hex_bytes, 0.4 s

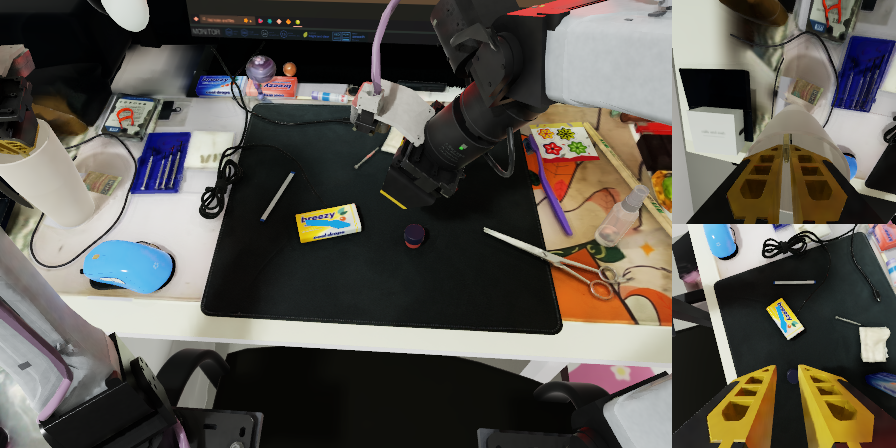R 51 416 353, -50 85 18, 37 2 93, 21. L -417 409 424, -9 99 14, 99 7 13, 6. Camera 544, -3 81 58, 100 4 0

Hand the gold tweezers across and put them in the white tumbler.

800800800800800800C537FD7F97FF7F38087FEFFF
